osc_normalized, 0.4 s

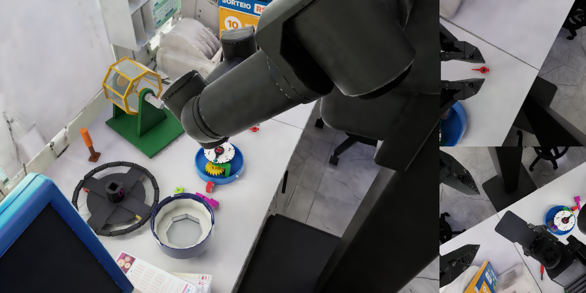R 105 -230 243, 4 7 -100, 87 -49 0, 96. L 214 -145 52, -16 -8 -98, -43 90 -1, 32. Camera -21 596 847, 27 -58 -77, -90 -43 0

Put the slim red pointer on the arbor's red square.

[0.000, 0.000, 0.000, 0.000, 0.000, 0.000, -0.86, -0.007, -0.018, -0.019, 0.006, -0.017, -0.010, 0.38]
